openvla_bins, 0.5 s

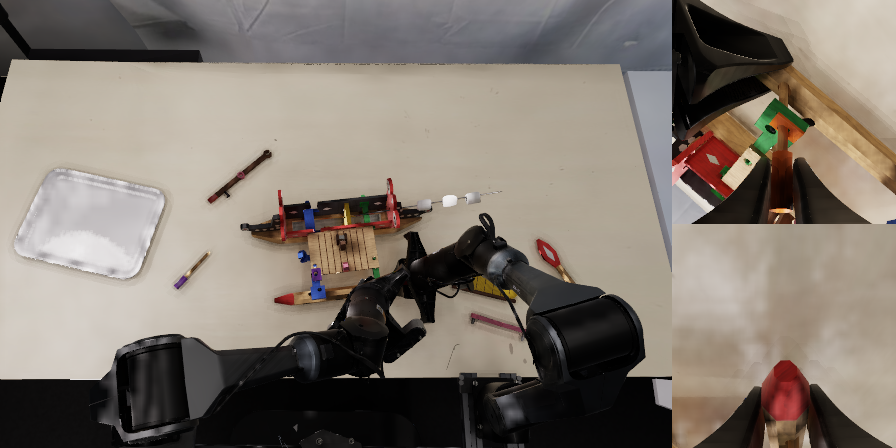R 113 117 918, -50 35 79, 12 93 -34, 22. L 61 110 851, 12 -23 97, -71 65 24, 10. Camera 933, 2 -34 -94

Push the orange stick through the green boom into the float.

129 128 129 128 128 128 0 125 125 125 128 128 128 0
